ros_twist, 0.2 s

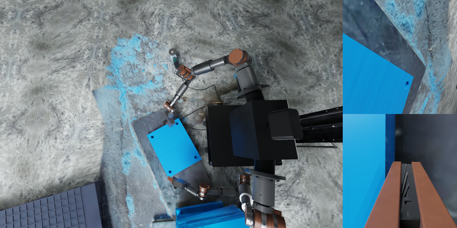R 478 -150 58, 22 24 -94, 45 -89 -12, 0. L 443 341 218, 77 -32 -56, 52 -22 83, 67. Camera 444 62 1497, -1 -21 -98, -100 3 0

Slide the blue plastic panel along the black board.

right_twist: {linear: {x: -0.006, y: 0.006, z: -0.005}, angular: {x: 0.00, y: 0.00, z: 0.00}}
right_gripper: {position: 0.000}
left_twist: {linear: {x: 0.000, y: 0.000, z: 0.000}, angular: {x: 0.00, y: 0.00, z: 0.00}}
left_gripper: {position: 0.066}
